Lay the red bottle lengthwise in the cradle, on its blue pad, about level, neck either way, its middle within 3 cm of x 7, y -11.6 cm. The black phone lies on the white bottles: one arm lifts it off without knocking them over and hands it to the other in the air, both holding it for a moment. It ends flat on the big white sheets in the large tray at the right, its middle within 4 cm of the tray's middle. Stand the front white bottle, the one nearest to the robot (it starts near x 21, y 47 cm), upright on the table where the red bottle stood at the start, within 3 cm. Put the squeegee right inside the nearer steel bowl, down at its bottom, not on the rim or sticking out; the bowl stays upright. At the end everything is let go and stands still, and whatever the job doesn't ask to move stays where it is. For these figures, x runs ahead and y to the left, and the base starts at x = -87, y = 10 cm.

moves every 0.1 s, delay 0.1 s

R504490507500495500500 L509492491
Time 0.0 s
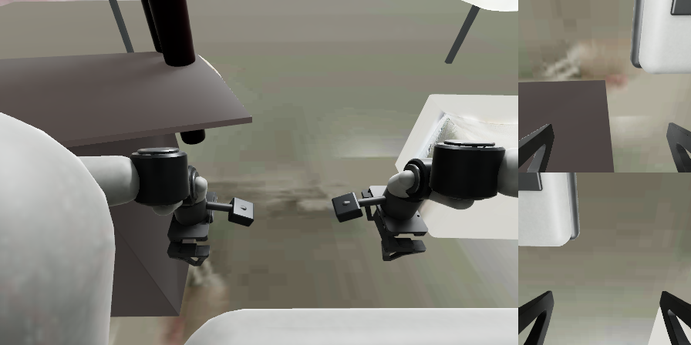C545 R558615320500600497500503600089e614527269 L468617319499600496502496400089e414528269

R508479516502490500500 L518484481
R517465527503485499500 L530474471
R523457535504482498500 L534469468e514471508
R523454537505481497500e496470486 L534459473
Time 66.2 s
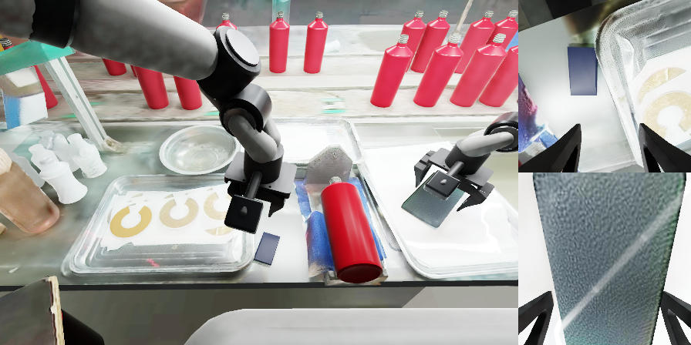C544 R602617343499600499437500577089e600512277 L499597319492600498404493528045e448498280

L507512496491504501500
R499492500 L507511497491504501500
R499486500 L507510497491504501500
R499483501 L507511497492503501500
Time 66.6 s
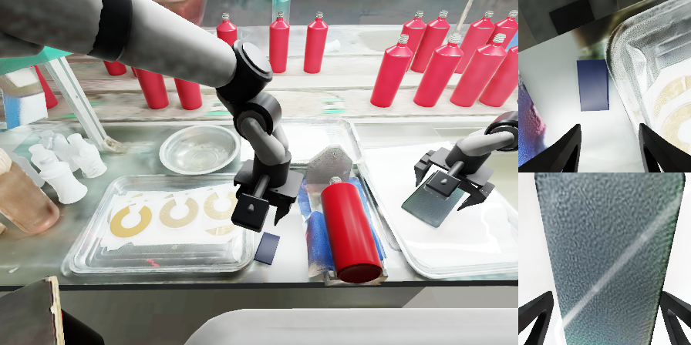C544 R602616343500600499436500577089e600512276 L502601317490598486406495535045e452503287

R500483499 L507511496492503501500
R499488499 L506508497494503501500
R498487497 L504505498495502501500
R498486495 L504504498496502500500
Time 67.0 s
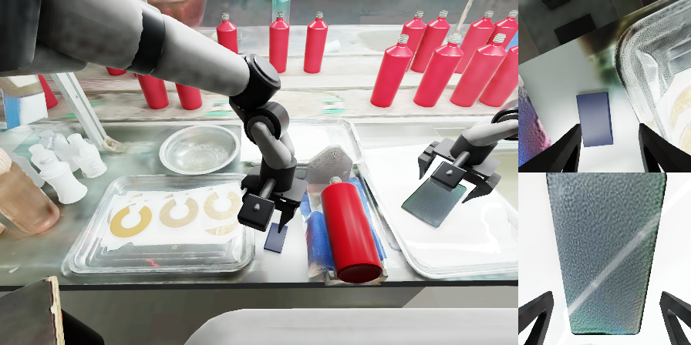C544 R602611344501600500436500576089e600509274 L504605316488596477408497538045e456507292

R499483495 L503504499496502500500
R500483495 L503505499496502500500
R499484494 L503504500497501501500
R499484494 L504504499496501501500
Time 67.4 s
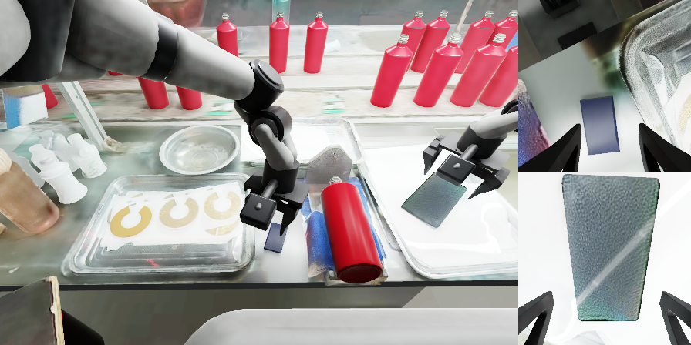C544 R602605342500600500436500576089e600506271 L505607316487595472409499541045e458510295

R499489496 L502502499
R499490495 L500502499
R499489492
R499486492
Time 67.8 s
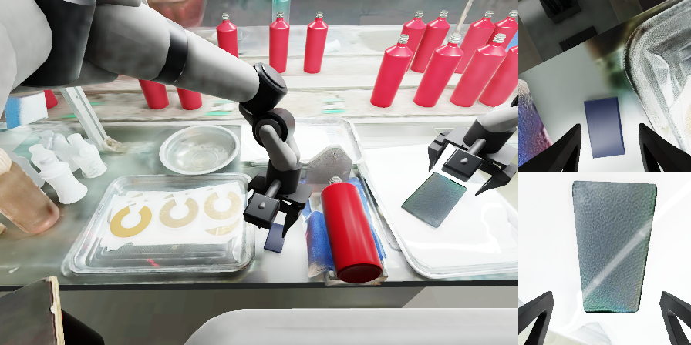C544 R602601341500600500436500576089e600504268 L506608315486594470409500541045e460511296

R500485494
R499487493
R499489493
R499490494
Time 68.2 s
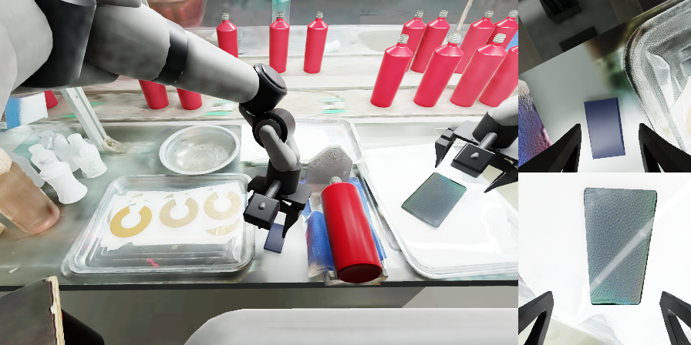C544 R602596338501600500436500577089e601502264 L506608315486594470409500541045e460512296

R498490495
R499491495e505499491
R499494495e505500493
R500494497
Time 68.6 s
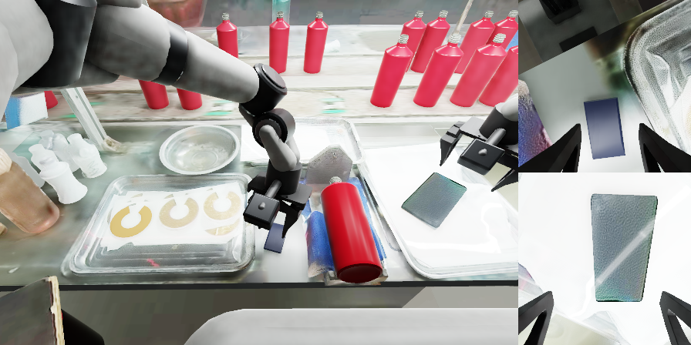C544 R602593337500600500436500577089e601501261 L506608315486594470409500541045e460512296

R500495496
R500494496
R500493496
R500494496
